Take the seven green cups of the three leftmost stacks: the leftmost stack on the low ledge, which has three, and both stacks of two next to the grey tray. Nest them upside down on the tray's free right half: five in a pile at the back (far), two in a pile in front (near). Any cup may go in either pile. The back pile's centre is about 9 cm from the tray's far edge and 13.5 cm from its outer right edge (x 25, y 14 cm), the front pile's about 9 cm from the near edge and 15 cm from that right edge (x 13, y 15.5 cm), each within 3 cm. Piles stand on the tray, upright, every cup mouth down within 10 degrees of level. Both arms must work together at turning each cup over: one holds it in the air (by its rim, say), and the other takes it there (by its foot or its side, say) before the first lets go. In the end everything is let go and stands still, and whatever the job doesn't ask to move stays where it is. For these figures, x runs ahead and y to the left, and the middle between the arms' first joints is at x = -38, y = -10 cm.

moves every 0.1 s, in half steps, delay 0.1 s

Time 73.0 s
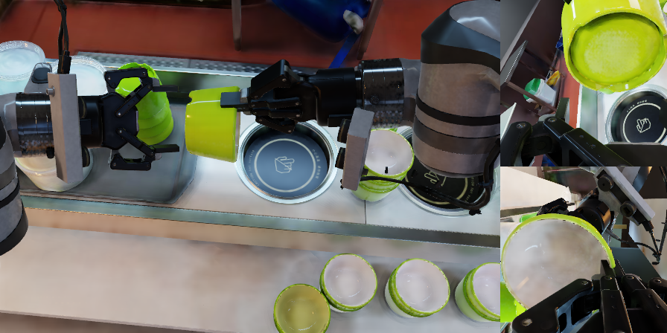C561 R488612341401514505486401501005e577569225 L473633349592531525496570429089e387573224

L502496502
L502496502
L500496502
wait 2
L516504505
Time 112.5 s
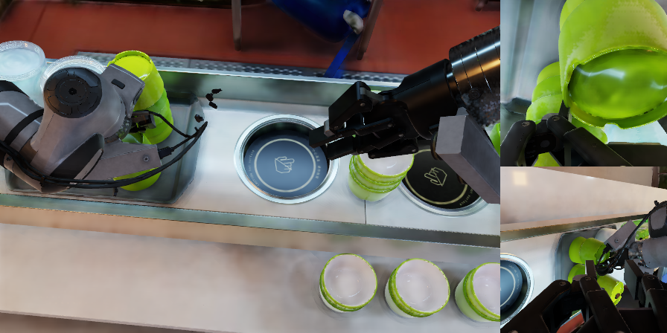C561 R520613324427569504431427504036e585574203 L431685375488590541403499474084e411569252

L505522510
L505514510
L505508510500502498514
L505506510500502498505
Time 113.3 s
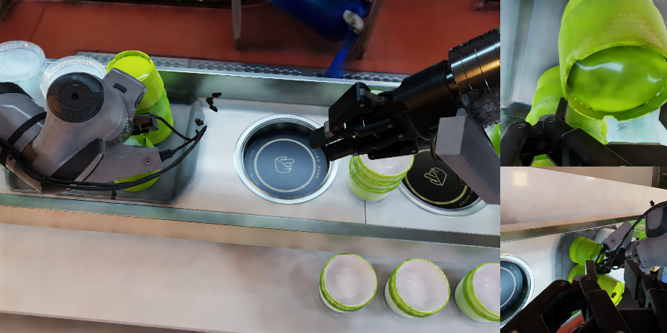C561 R520614324427569504431427504036e585574203 L432687376489590541403500475089e410569255

L502506506
L502502506
L502500506
L502498504
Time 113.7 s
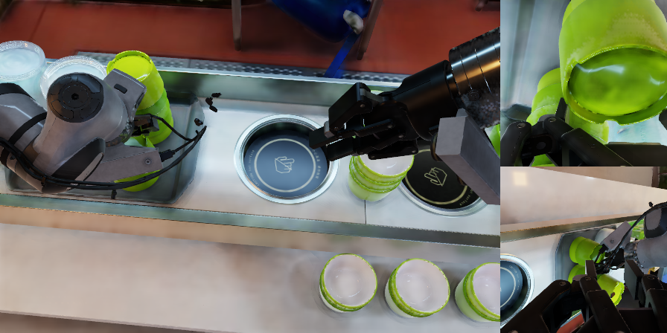C561 R520614324427569504431427504036e585574203 L432688376490591541403500475089e410569256

hold
L498464502
L496430502
L494388500
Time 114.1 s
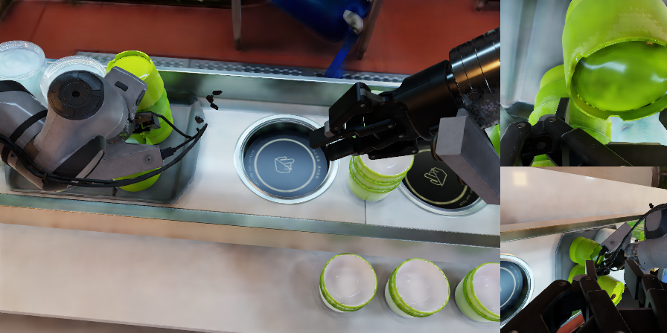C561 R520614324427569504432427504036e585574203 L433685378490591541403501475089e410569254

L493358493
L485346457
L478348424
L470372396
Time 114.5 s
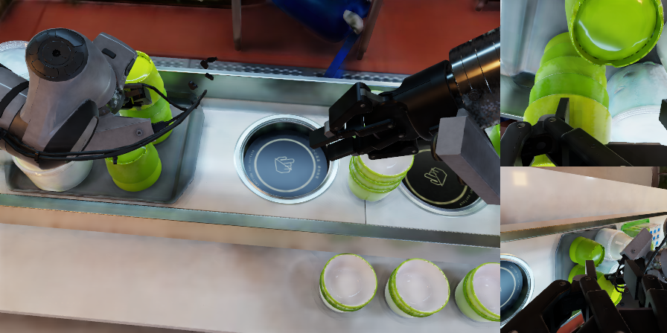C561 R520614324427569504432427504036e585574203 L430665379488590542403500474089e410569243

L464394380
L471436388
L476474400
L488500425496502494500
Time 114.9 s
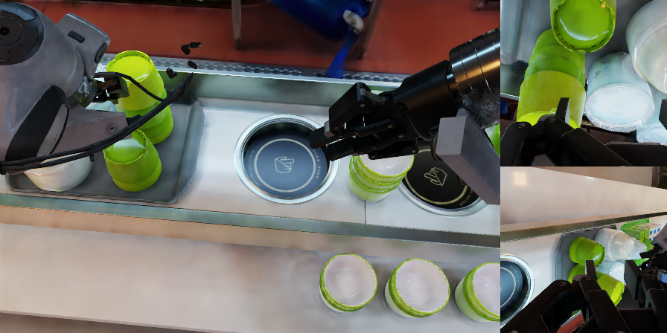C561 R520614324427569504432427504036e585574203 L425651367486590542404498473089e410571227

L498512446496504494500
L503514462494504494500
L508512469494504494500
L508508473495504492500
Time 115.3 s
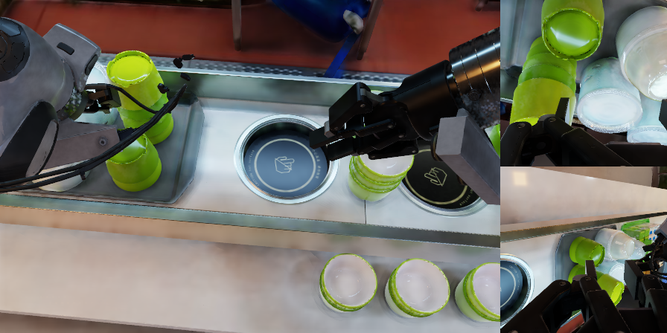C561 R520614324427569504432427504036e585574203 L423651364486589542404498473089e410573221

L508508473495504492500
L506506477496504494500
L503502482
L501498490
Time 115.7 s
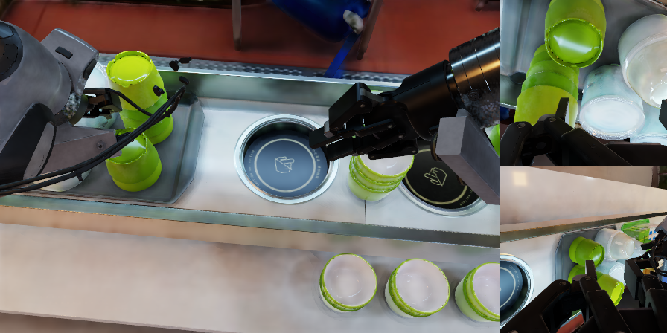C561 R520614324427569504432427504036e585574203 L424652361489591540403500474089e409573220

L502498496
hold
hold
hold
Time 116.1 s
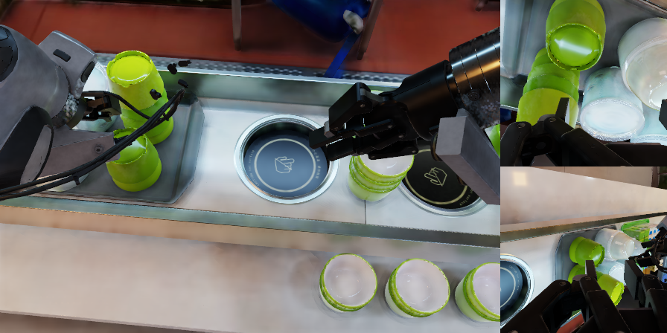C561 R520614324427569504432427504036e585574203 L425652360489591540403500475089e408574219

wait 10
L500498504
L500496504
L500496504
L500496504
L500498504
hold
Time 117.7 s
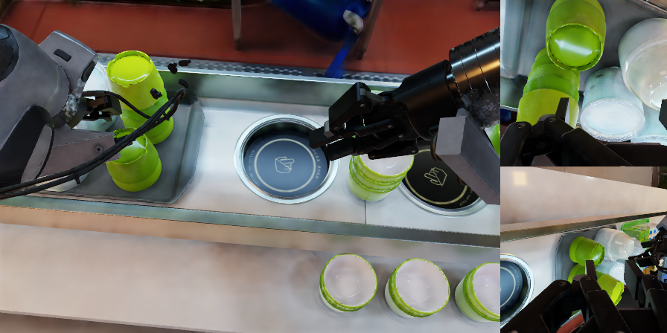C561 R520614324427569504432427504036e585574203 L425652361490591540403500475089e408574219

done
